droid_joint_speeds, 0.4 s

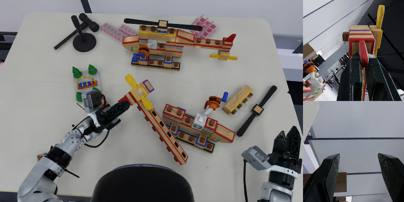R joints 58 -66 -20 -46 -14 37 -39, 210 -342 197, 94 -33 8, -6 6 100, 48. L joints -29 48 -36 6 -112 16 -62, 280 59 211, 28 -74 62, -64 33 69, 6. Camera 63 -5 700, 42 1 -91, 1 -100 0

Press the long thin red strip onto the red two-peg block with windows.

[-0.14, -0.09, 0.74, 0.05, -0.72, 0.11, -0.42, 0.40, 0.42, -0.59, 0.19, -0.28, 0.16, -0.27, 0.66, 1.00]
